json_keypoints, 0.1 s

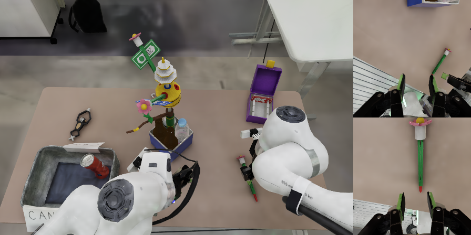R 291 -285 92, -16 2 -99, 25 -97 -6, 43. L 240 -32 212, 32 -37 -87, 58 -65 49, 46. Camera 28 -5 952, 51 -2 -86, -2 -100 0
{"right": {"points": [309.8, -287.1, 210.5, 282.6, -254.0, 94.0, 298.6, -315.2, 90.1]}, "left": {"points": [201.4, 11.9, 316.2, 259.2, -53.7, 227.7, 221.4, -10.9, 195.5]}}

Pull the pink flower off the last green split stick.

{"right": {"points": [302.8, -291.5, 205.0, 278.2, -260.0, 87.5, 292.9, -321.1, 84.9]}, "left": {"points": [201.4, 11.4, 315.8, 259.3, -53.9, 227.3, 221.7, -11.2, 195.2]}}
